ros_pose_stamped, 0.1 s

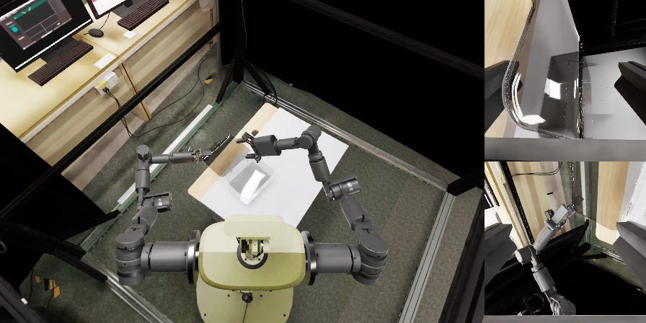R 509 31 294, 27 72 -64, -48 -48 -74, 78. L 568 199 113, 21 -95 -23, -16 -26 95, 78. Camera -118 39 1387, 46 -1 -89, 1 -100 1
right_pose: {position: {x: 0.5091, y: 0.0311, z: 0.2941}, orientation: {x: -0.860, y: 0.284, z: -0.015, w: 0.424}}
right_gripper: {position: 0.0776}
left_pose: {position: {x: 0.5677, y: 0.1993, z: 0.1127}, orientation: {x: 0.784, y: 0.000, z: 0.132, w: 0.606}}
left_gripper: {position: 0.0776}

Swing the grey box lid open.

right_pose: {position: {x: 0.5091, y: 0.0312, z: 0.2941}, orientation: {x: -0.860, y: 0.284, z: -0.015, w: 0.424}}
left_pose: {position: {x: 0.5678, y: 0.1996, z: 0.1130}, orientation: {x: 0.784, y: 0.000, z: 0.133, w: 0.606}}
